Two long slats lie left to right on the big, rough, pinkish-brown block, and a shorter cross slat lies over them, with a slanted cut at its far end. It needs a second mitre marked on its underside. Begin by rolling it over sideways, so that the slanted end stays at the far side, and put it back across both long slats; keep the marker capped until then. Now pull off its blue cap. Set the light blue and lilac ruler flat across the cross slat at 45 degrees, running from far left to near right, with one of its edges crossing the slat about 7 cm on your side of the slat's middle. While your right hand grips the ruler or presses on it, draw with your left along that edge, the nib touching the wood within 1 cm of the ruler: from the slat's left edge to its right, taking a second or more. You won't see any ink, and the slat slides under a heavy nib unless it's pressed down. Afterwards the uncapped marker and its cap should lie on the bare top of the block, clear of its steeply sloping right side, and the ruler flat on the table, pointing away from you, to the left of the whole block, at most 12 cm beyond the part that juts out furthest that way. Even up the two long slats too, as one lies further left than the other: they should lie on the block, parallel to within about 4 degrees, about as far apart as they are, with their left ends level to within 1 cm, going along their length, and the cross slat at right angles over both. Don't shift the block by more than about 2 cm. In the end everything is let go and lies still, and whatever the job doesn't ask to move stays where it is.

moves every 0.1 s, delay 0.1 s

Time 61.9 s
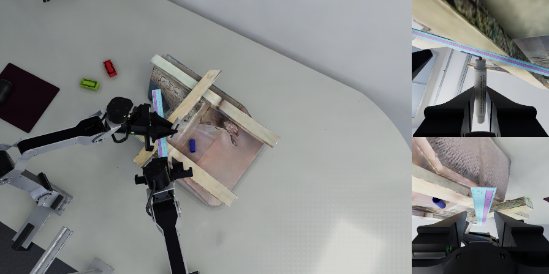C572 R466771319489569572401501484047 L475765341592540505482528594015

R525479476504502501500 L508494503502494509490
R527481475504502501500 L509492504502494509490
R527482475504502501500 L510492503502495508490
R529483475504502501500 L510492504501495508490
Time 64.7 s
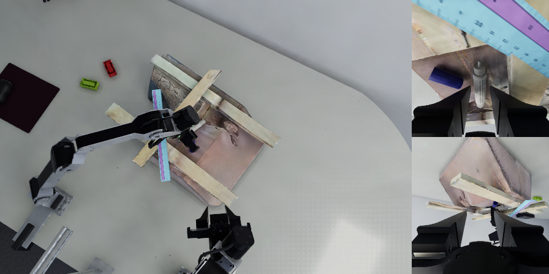C572 R506759282493566575400500491047 L485782346533590527436500577031

L503491502502500497500
L502493502
L501479502
L500466501
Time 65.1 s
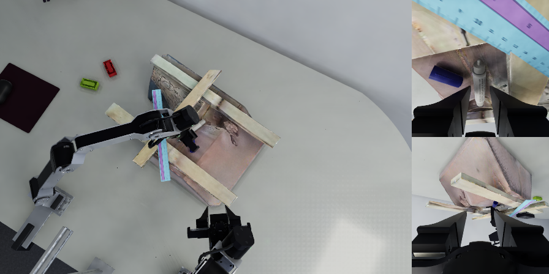C572 R506759282494566575400500491047 L485781346534590528436500577031

L500470502
L497480504501493498517
L490488505500487498517
L484496505499484499510
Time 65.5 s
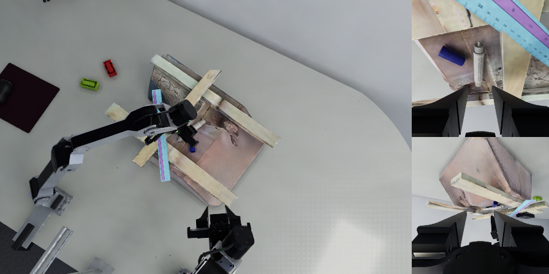C572 R506759282494566575400500491047 L483771348534588532430502571046

L482498506500482498500
L481497507500481498500
L481499506500482498500
L481499506500482498500
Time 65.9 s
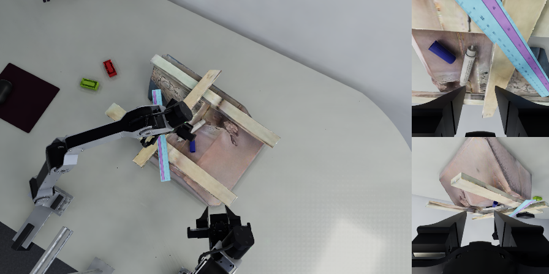C572 R506759282494566575400500491047 L477770350528588538415504553047

L481500506501482498500
L482499507501482497500
L481499506500482497500
L481499506500482498500
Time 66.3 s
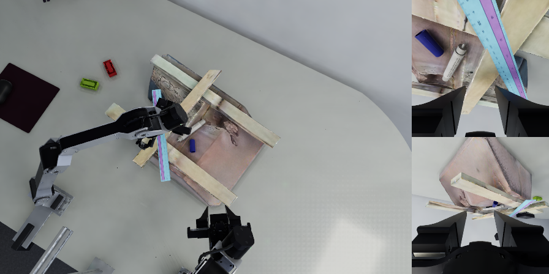C572 R506759282494566575400500491047 L471770352521587545405508530047

L481499507500482498500
L487500505500489499500
L488500505500491500500
L487500504500489499500
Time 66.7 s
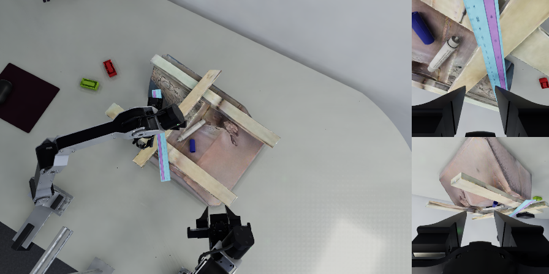C572 R506759282494566575400500491047 L466770353515586549401511510047

L487500505500488499500
L491500503500493500500
L492500503500495500500
L492500503500493500500
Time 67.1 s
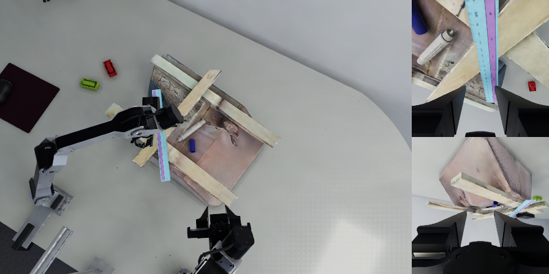C572 R506759282494566575400500491047 L462770354510586550401513498047

L490500504500492500500
L490500504500492500500
L491500504500492499500
L494500502500495500500
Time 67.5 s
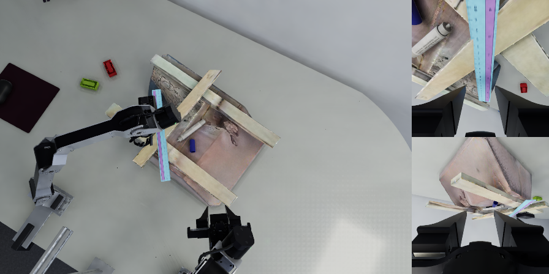C572 R506759282494566575400500491047 L459770355506586551402514486047

L497500501
L498500501
hold
hold
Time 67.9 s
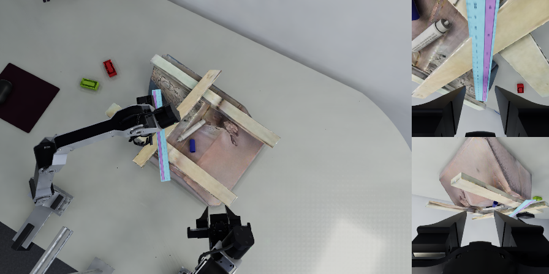C572 R506759282494566575400500491047 L458770356505586551402514485047

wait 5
L500506504
L500513508
L501517512
L501519512
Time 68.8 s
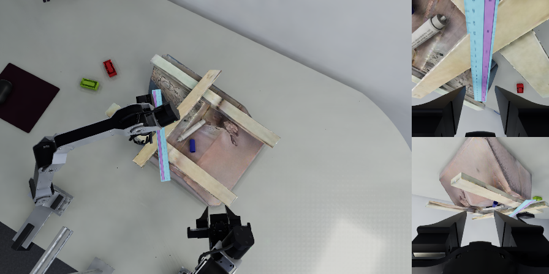C572 R506759282494566575400500491047 L458772358504586552402514484047

L502512507500501500465
L501507502499501500465
L502502499499501499478
L503501499499501499485
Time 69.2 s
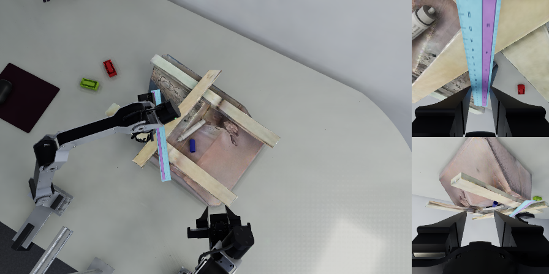C572 R506759282494566575400500491047 L458775360504586552402513484028

L503501499500501499485
L502501499500501499485
L498487503500503499490
L494473507500505500490
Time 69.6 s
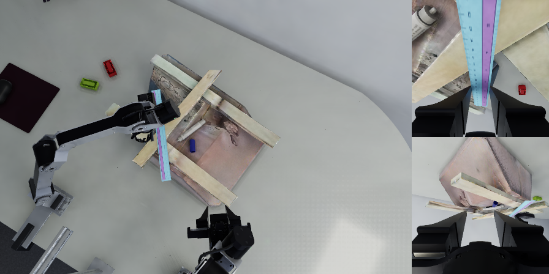C572 R506759282494566575400500491047 L458775360505586551402514486028

L484478518500508500490
L477487526501511498490
L472497528501510498490
L470502527500510499490
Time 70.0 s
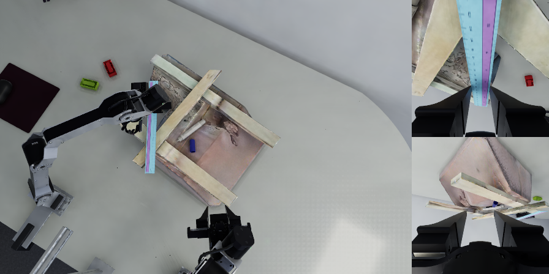C572 R506759282494566575400500491047 L453769367512586550401514500028

L471502526500511499490
L471501526500510499490
L471500527500510499490
L471500528500512499490
